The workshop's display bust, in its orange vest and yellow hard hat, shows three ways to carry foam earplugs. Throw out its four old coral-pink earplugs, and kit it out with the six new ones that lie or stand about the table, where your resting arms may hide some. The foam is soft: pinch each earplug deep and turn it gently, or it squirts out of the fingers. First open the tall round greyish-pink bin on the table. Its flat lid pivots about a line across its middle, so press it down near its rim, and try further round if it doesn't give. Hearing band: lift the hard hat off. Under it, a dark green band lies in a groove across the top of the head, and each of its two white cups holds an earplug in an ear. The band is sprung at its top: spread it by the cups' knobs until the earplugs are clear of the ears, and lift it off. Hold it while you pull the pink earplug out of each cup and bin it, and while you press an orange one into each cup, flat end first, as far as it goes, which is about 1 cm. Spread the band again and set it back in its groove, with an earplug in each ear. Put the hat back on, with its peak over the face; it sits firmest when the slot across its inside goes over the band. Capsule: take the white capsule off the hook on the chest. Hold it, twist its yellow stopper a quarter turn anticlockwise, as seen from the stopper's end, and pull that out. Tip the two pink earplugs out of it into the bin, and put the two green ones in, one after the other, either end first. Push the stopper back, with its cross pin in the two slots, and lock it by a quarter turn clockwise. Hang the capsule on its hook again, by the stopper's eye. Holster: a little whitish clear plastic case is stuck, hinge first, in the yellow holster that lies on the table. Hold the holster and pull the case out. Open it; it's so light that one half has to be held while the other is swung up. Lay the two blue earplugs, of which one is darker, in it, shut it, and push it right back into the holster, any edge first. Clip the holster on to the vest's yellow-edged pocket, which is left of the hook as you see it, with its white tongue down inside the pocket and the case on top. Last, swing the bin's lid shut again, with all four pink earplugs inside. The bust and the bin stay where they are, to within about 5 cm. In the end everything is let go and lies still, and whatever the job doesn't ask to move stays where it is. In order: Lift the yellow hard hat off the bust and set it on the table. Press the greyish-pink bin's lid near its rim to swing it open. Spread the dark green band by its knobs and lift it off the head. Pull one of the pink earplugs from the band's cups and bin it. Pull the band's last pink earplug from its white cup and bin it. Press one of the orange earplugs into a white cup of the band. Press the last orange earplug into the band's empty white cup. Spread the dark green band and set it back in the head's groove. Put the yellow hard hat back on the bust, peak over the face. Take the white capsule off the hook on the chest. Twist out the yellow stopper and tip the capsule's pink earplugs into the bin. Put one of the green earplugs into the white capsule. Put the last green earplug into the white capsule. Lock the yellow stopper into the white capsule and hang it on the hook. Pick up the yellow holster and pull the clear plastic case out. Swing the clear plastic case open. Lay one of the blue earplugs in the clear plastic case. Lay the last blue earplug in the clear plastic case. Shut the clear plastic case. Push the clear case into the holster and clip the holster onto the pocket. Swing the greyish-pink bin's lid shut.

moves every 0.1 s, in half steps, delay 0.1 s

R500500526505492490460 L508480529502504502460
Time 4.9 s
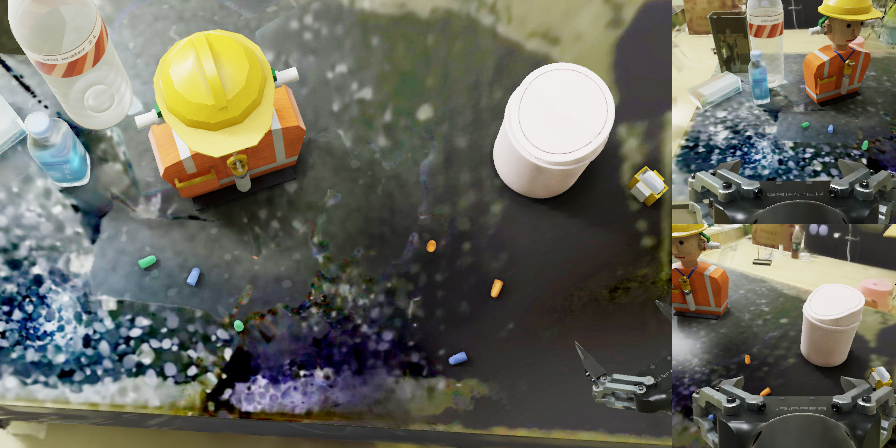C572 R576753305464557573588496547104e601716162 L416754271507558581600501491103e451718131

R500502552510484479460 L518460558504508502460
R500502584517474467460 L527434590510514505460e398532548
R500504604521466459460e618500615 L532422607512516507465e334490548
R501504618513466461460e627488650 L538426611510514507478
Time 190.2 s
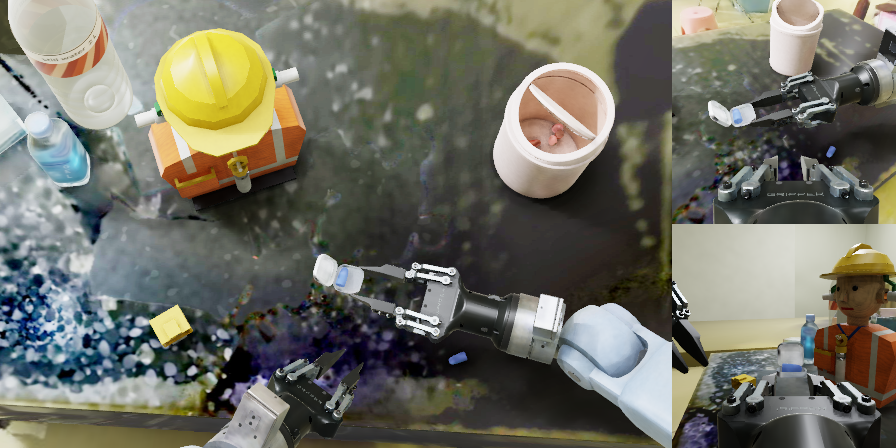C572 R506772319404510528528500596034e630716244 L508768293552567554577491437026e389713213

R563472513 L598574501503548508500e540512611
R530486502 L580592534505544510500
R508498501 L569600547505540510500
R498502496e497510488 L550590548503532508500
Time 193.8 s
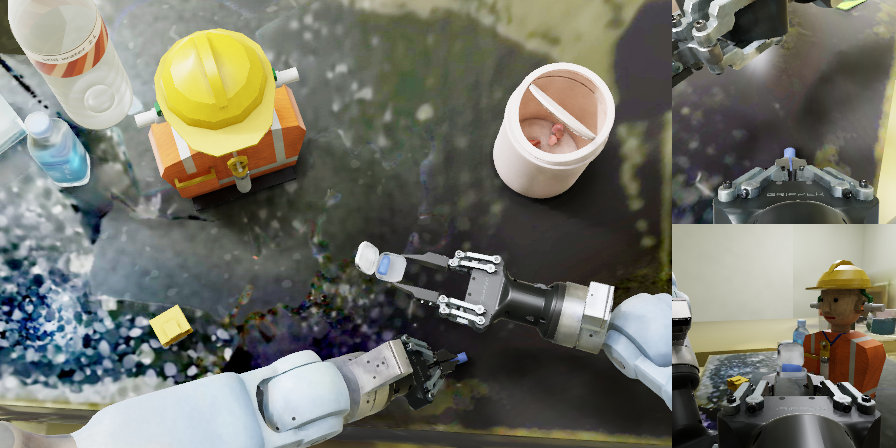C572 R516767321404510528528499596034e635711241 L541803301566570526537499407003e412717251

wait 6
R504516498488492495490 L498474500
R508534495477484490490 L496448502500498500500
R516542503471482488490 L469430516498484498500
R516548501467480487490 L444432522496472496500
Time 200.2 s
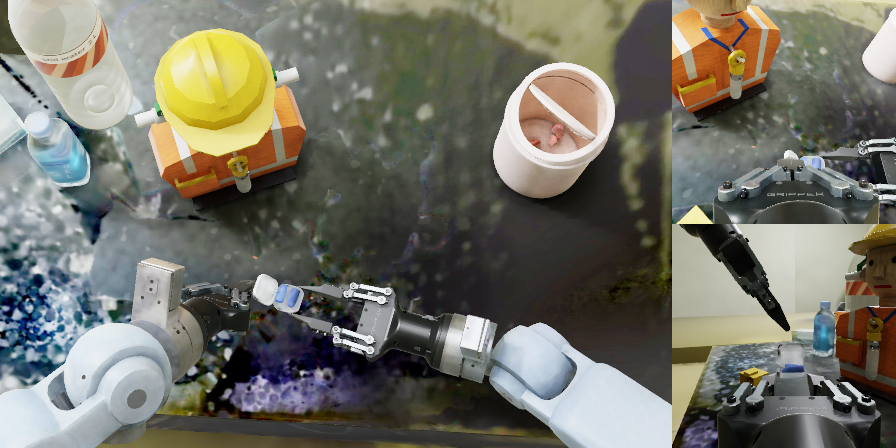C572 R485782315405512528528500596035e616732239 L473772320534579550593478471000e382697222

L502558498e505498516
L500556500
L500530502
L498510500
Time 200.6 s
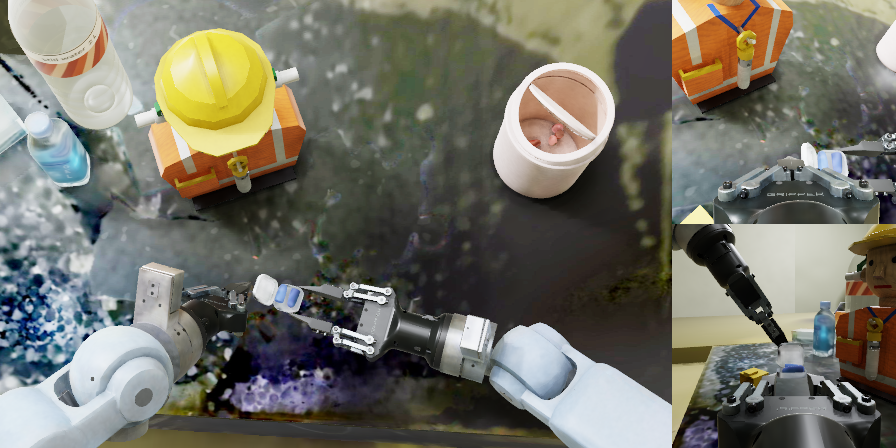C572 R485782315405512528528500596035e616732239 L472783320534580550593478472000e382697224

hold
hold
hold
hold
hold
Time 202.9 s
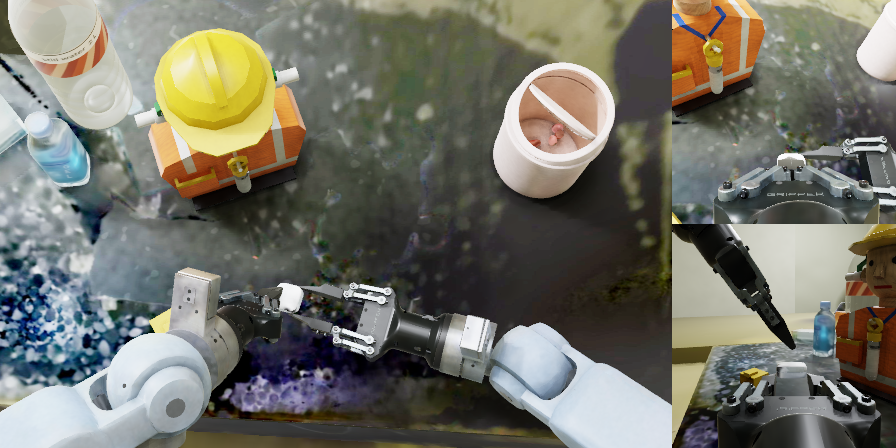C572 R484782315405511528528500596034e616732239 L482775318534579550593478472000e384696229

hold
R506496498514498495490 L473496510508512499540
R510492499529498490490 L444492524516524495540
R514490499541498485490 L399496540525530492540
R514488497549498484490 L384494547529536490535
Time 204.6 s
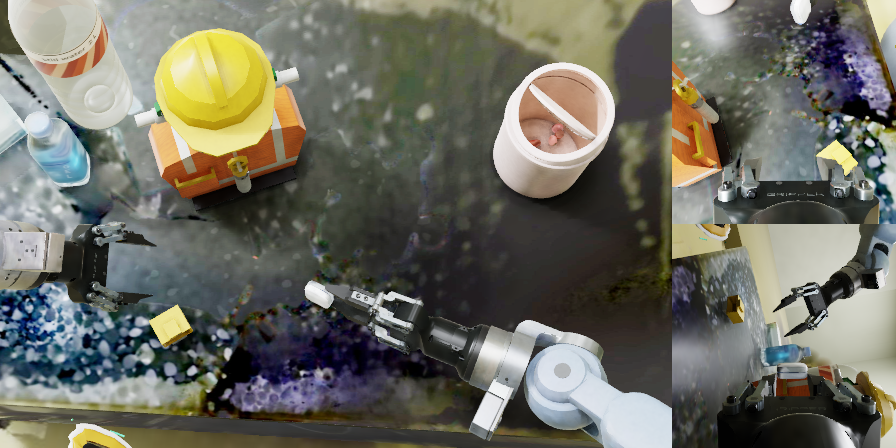C572 R496771315409509540495401511034e626725232 L441781323550586511484522404061e381683233

R506496496519498493490 L517518467513550541500e509500519
R504502498 L520518469513548541500
L519518465511548541500
L519518465511548541500
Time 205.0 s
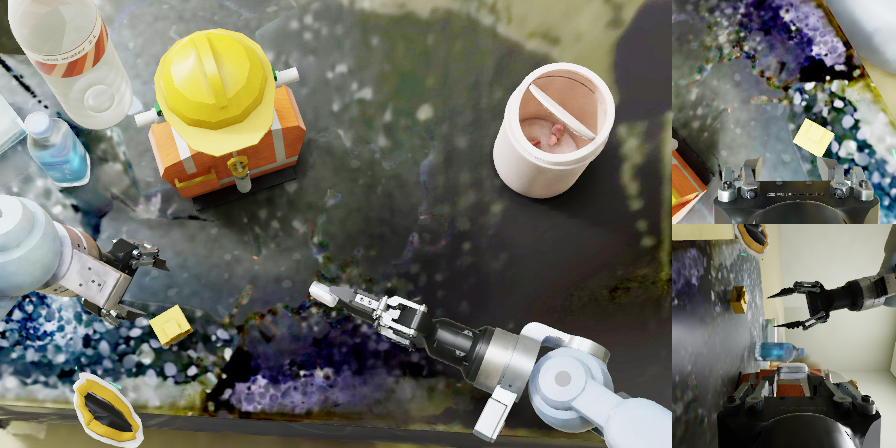C572 R496770315409508540492400503034e627724231 L442785317522597507445518418061e383682237

L517520465511548541500
L519520465511548541500
L514516471510540533500e514510523
L514512473506532527500e513512517
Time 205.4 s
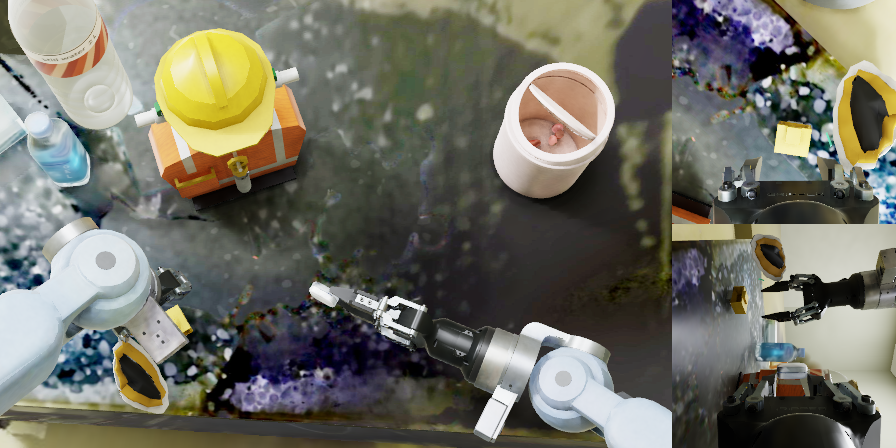C572 R497770315409509539492400503034e627724232 L443789312496599513419504442061e386681243

L509508483503516514500
L513504489
hold
hold
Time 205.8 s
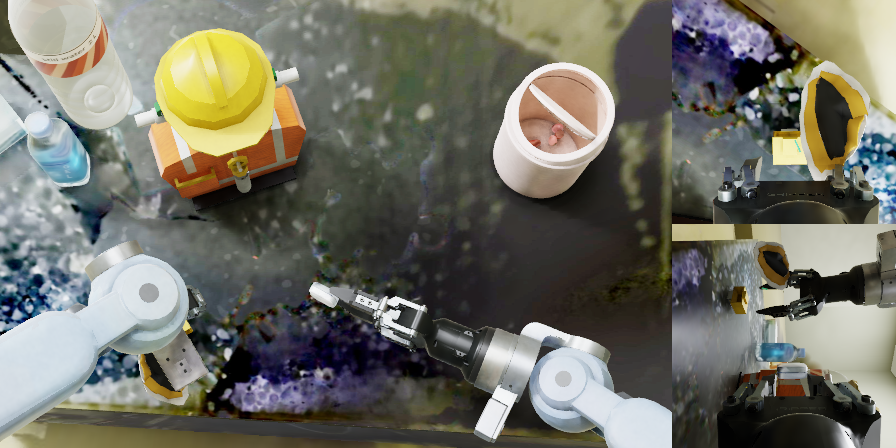C572 R497770315409509539492400503034e627723232 L444790310490598514415499448061e387683245

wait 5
L498520504
L496534506
L496538504
L498530506
L500524504
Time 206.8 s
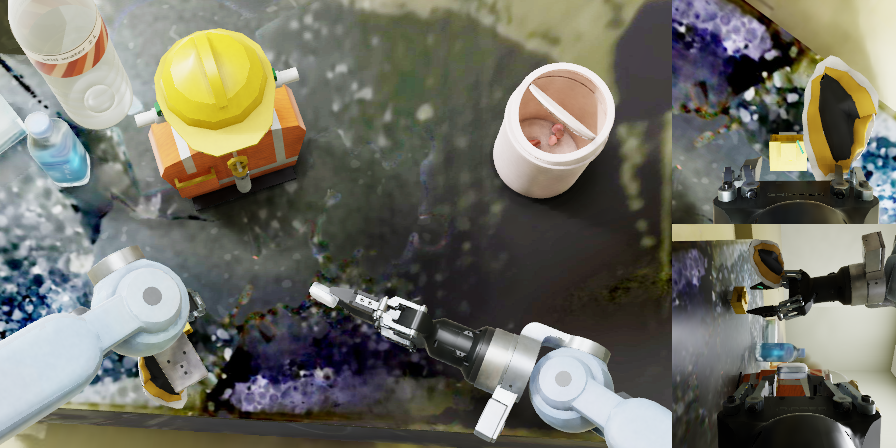C572 R497770315409509539492400503034e627723232 L443796311490598514415499448061e388684245

L500518504
L500516504
L502514504
L502514502
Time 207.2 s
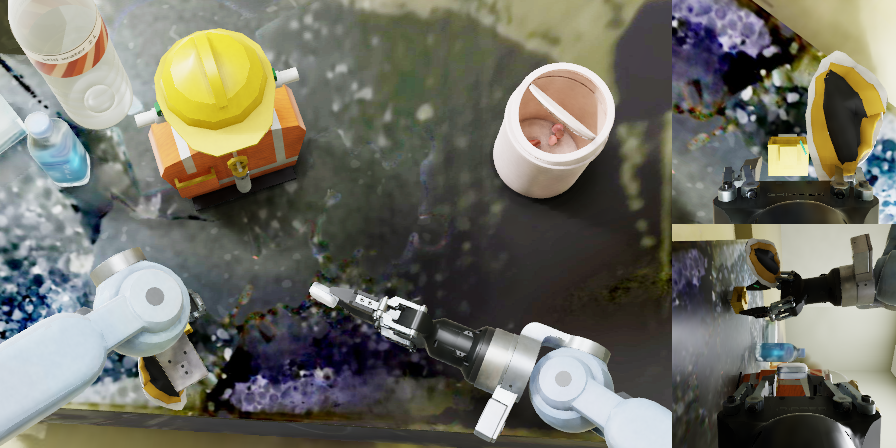C572 R497770315409509539492400503034e627723232 L443799311490598514415499448061e388686246

L502512504
L500510504
L502504502
L502500502
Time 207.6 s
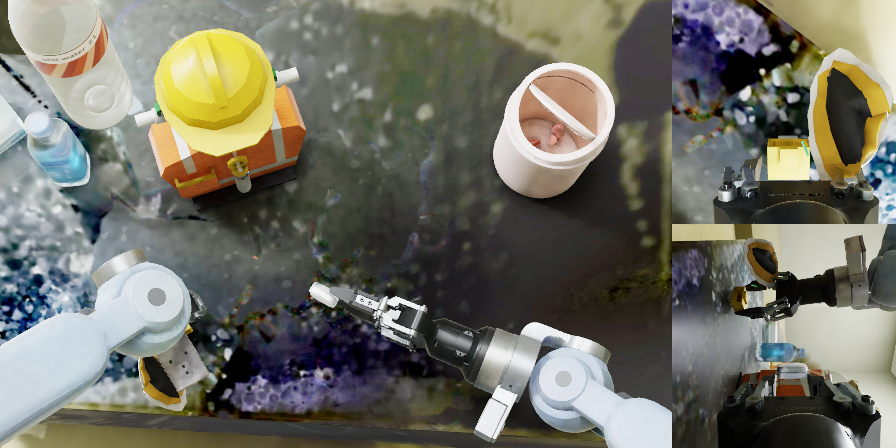C572 R497770315409509539492400503034e627723232 L442801311490598514415499448061e389687246

L504498502500500498460
L504498502500500498460
L502498502500500498460
L502498502500500500460
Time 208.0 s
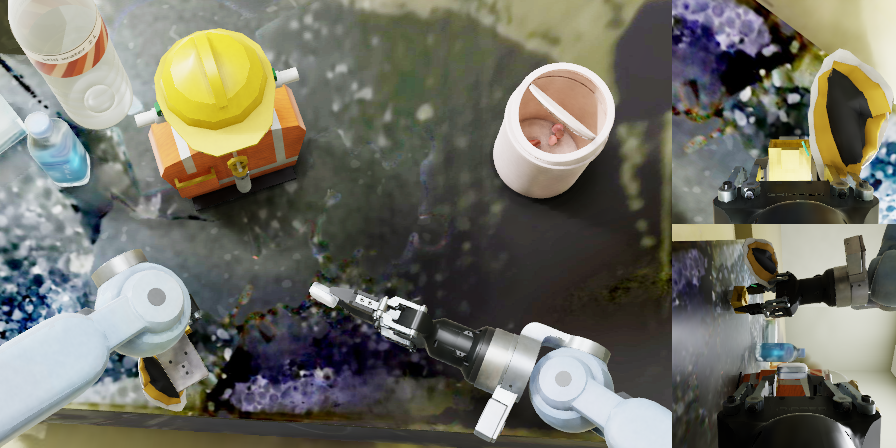C572 R497770315409509539492400503034e627723232 L443801311491599514415499448043e389687246

L502498502500500500460
L504498502500500500460
L504498504
L504498504
hold
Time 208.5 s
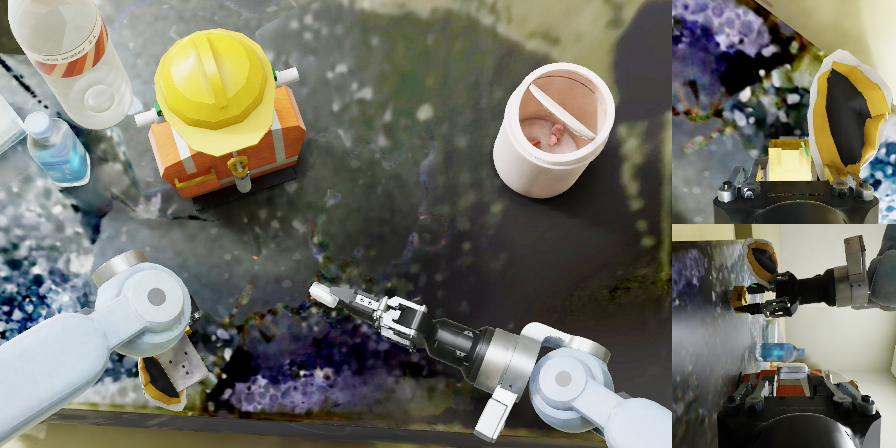C572 R497770315409509539492400503034e627724232 L443801311490599514415499448043e389687246

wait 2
R481502509 L504472504502498496490
R463504517 L506448504504498494490
R452502518 L517444513519492481490
R454504519500498500490 L535456517530488470490
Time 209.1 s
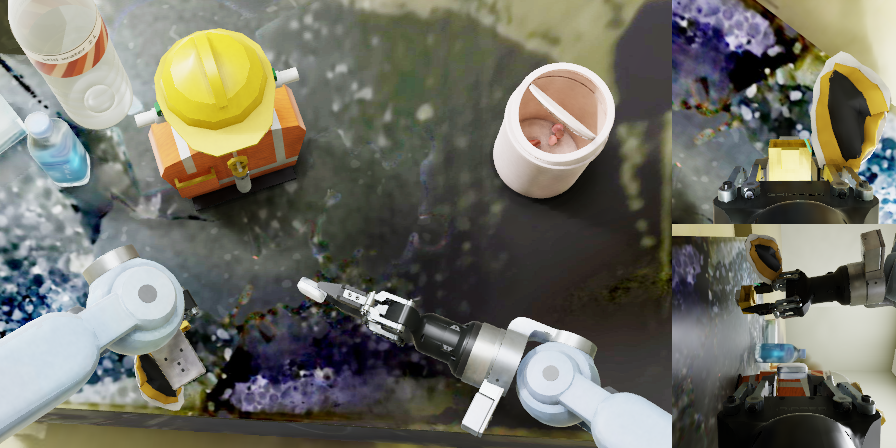C572 R492771317409509539492400503034e624726233 L444795313494598518416505446043e387685243

R473502512 L537470511535486465490
R493500508 L547474512537486459490
L542478507537484459490e475522412
L542478507537484461490e484526421
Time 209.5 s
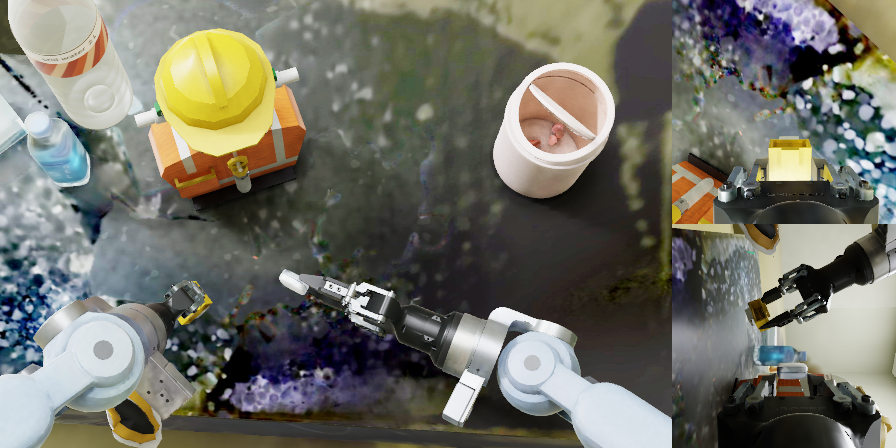C572 R487771319408509539492400503034e621729235 L453787319519585548431547445043e379685225

L544482505535484461490
L544480507535484461490
L540482507535484461490
L540484507535484461490
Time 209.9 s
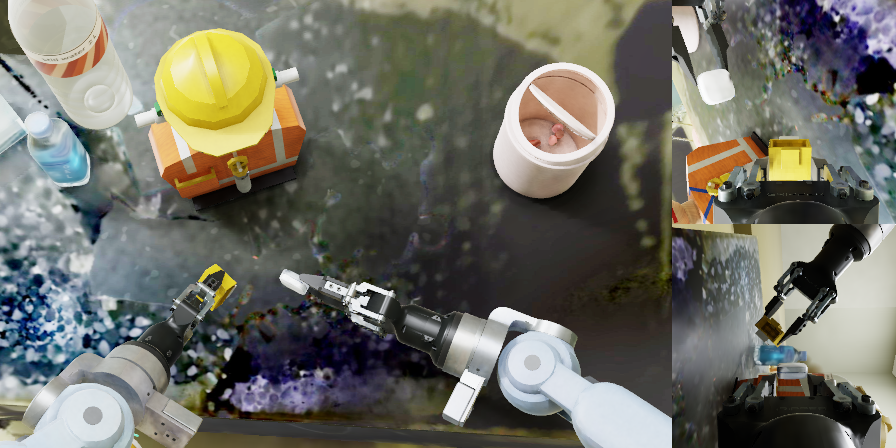C572 R487771319408509539492400503034e621730235 L461781322533563570453576454043e378691215

L535488509535484461490
L539486509535484461490
L533488511535482461490e541592483
L535488511535484461490e554602482
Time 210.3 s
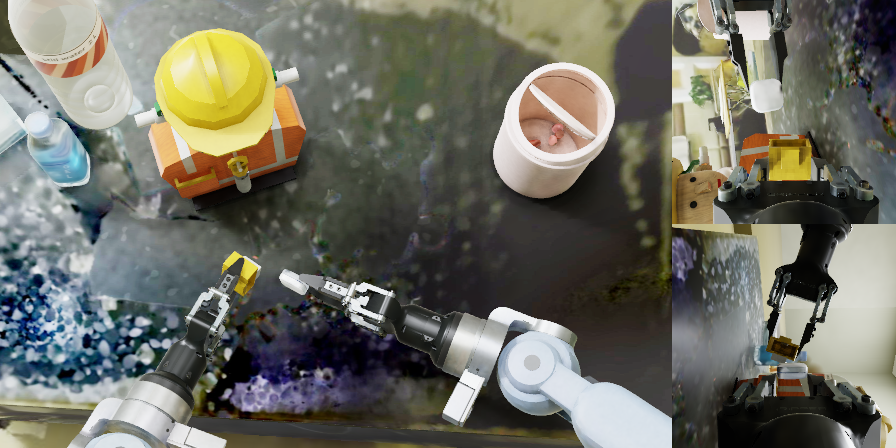C572 R487771319408509539492400503034e621730235 L471774326538524590488597479043e384705212

L525496508529484468490
L521498508522488474490
L510500505513494487490
L500506502
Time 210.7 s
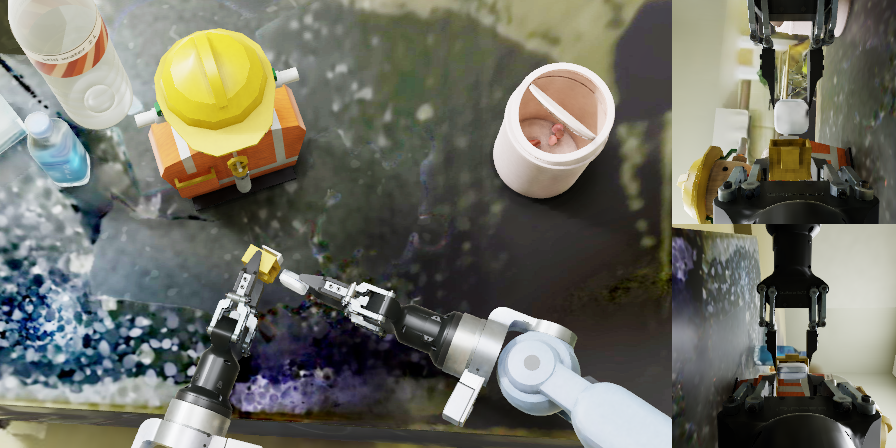C572 R487771319408509539492400503034e621730235 L476772328533502594507600495043e392719211

L496500502
hold
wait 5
R494502504500502498490
R487502507
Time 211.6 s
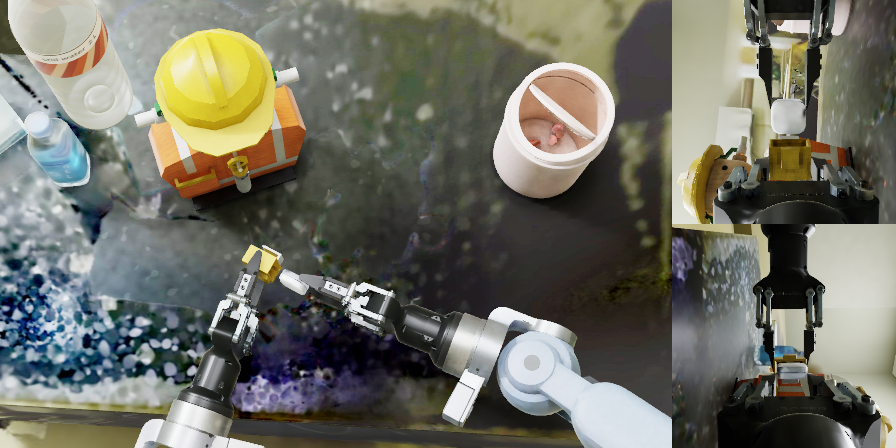C572 R487772319408510539491400503034e620730235 L476772328533501595508600496043e393720211

R483498509
R483500509
R487504509
R489502509
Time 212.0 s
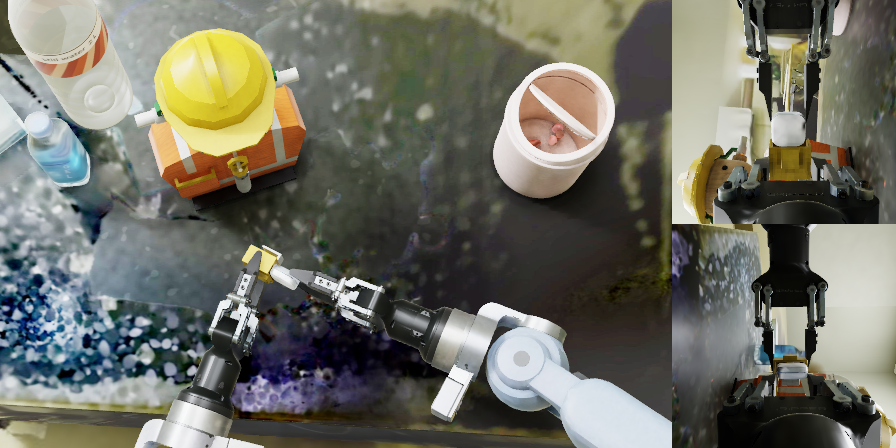C572 R484772321409509539491400503034e618732236 L476772328533501595508600496043e393720211

R487502507
R488502505
R490502505
R490502505
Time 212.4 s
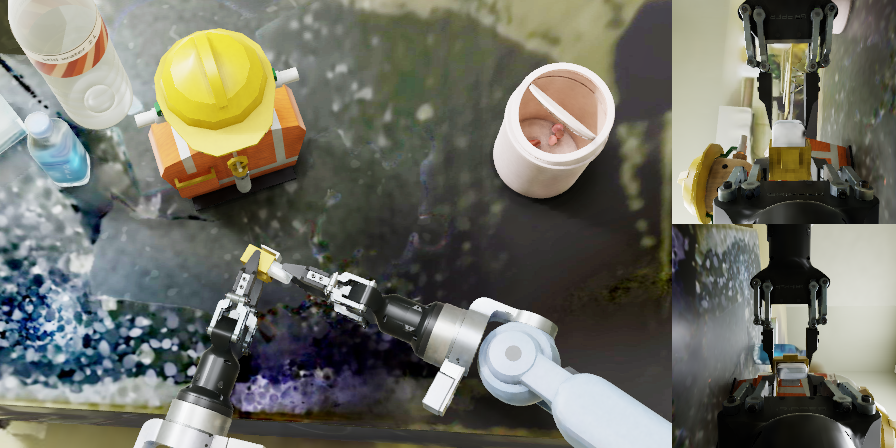C572 R482772323409510539491400503034e616733238 L475772328532501595507600496043e393720211

R490502505
R490502505
R494500502
hold
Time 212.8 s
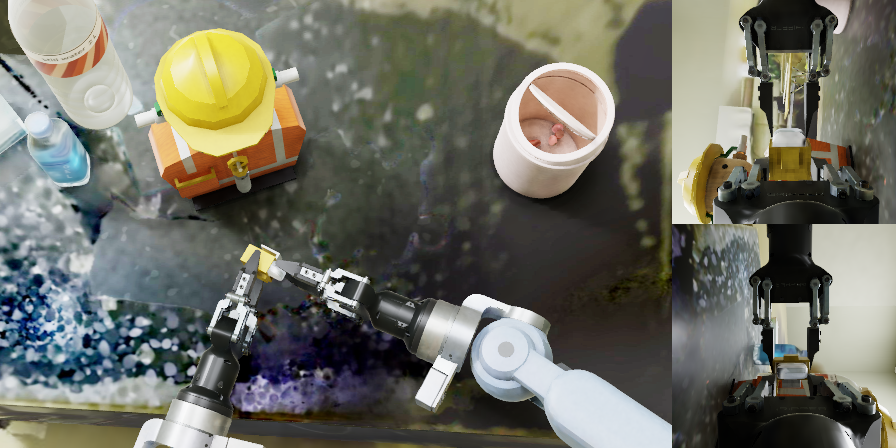C572 R480772324409510539491400503034e614734238 L475772328532501595507600496043e393720211

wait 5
R500500500500502500514
R500500500500502500510
R500500500500500500508
hold
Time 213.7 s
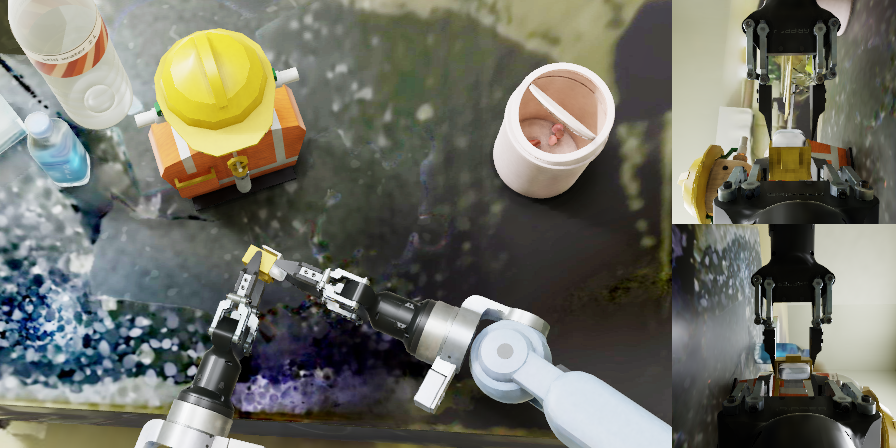C572 R480773324409510540490401503043e615734238 L476772328533501595508600496043e393720211

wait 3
R515496493
R531494486
R539498483
R540498481
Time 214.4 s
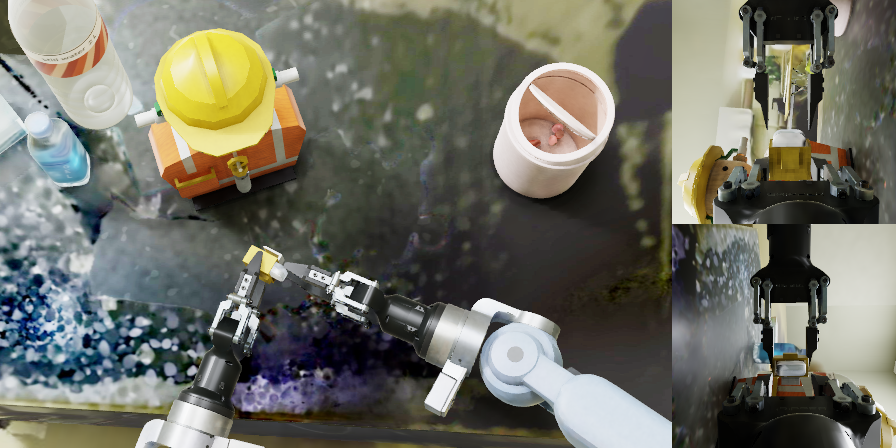C572 R485772322409510540491400503043e619731237 L476772328533501594508600496043e393721211

R546476503494506494460 L489502509497492484490
R552454526487510487460 L483504519496486470490
R565420545485514485469 L478504526497480458490
R574408550483516481488 L469506532496476448490e548552480
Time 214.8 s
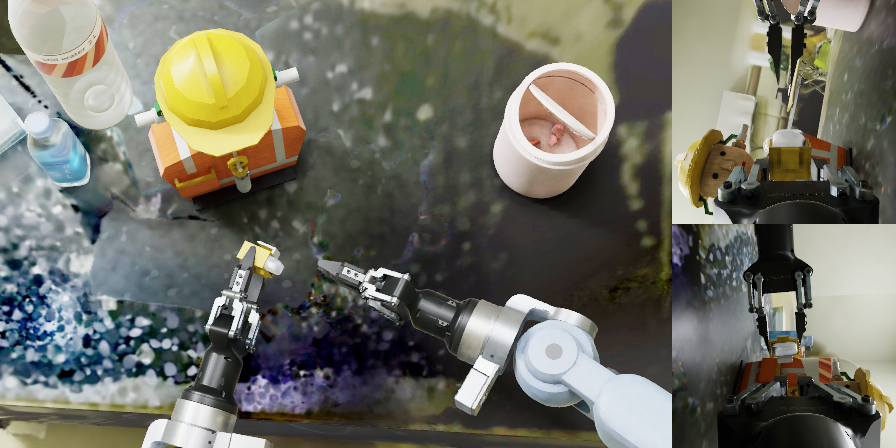C572 R495766325412519544484402511006e626723236 L474773330526499597524597495043e396724210

R576404550484516479500 L469506532496474446490e552554476
R574402550484516479500e543430515 L464508531496472446490
R578408556482516477500e533434521 L467506534496474446490
R584414561480518476500 L467506534496474446490
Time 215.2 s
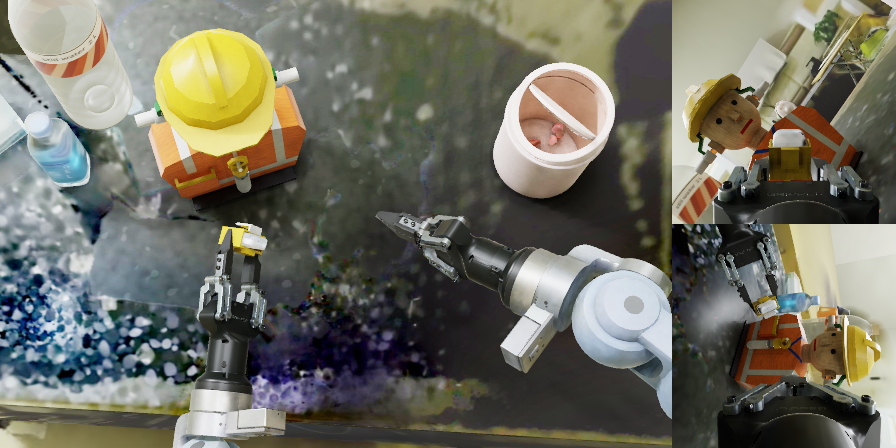C572 R514747337425543550470410532000e637707240 L467775338504496600565576500043e408735207

R595432569478520474500 L465504533496474446490
R603450572478522472500 L467504534496474446490
R610476581476524470500 L465502533496474446490e557534488
R612498583474524470500e473510560 L467502534496474446490e559534488
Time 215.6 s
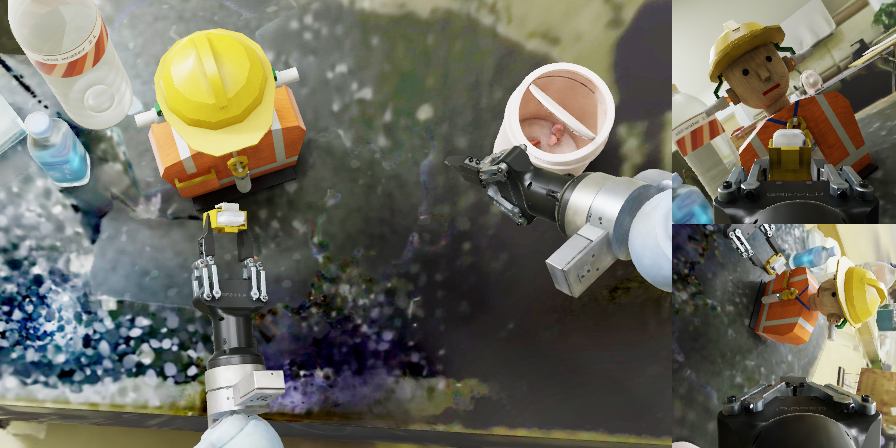C572 R535738350444567549458426553000e639699249 L461776345485502599589544513043e418742206

R608526580474524472500 L464506531496474446490
R605544576476524474500 L468504532498474446490
R603558572474524474500 L472502528498478454490
R603560570474524474500 L478500524497482462490
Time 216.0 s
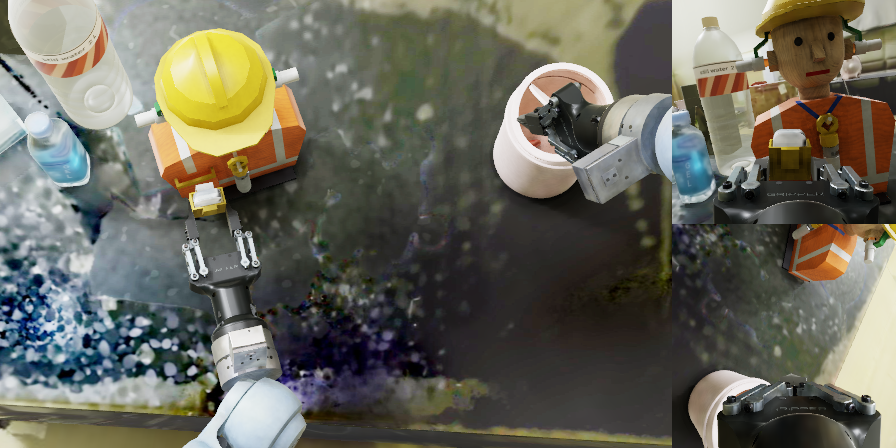C572 R554745363464583543455444570000e633701259 L456779350472513595596512527043e427746206

R588552561478522478500 L485496513500490480490
R574544550481518483500 L498492506
R542526527491510491500e488486527 L498496502
R515510509e503486508 L498496502
